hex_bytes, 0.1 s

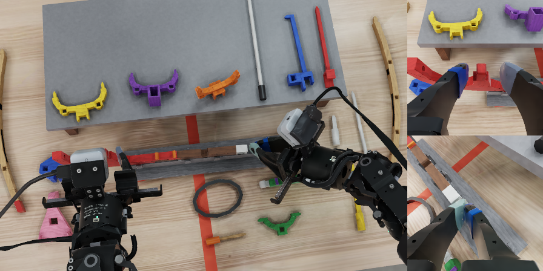R 87 773 189, -78 51 36, 54 23 81, 0. L -150 705 164, -9 48 87, 99 0 11, 33. Camera 824, 0 97 26, 100 0 0

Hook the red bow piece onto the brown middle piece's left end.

8C07D378C807819808FFF84680776B7EF800808A75
